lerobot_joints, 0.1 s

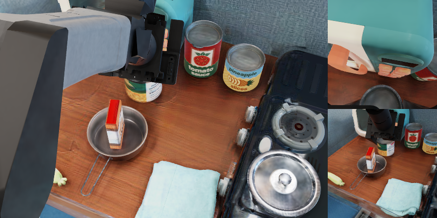R joints 7 100 62 -11 -3 -4, 417 57 38, 63 13 -76, 20 -98 0, 74. Camera 7 -145 579, 54 22 -81, 37 -93 0
{"j1.pos": 7.0, "j2.pos": 100.3, "j3.pos": 62.0, "j4.pos": -11.3, "j5.pos": -3.0, "j6.pos": -3.8, "grip.pos": 100}

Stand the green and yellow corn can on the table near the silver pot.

{"j1.pos": 7.3, "j2.pos": 100.2, "j3.pos": 61.7, "j4.pos": -9.7, "j5.pos": -2.8, "j6.pos": -3.6, "grip.pos": 100}
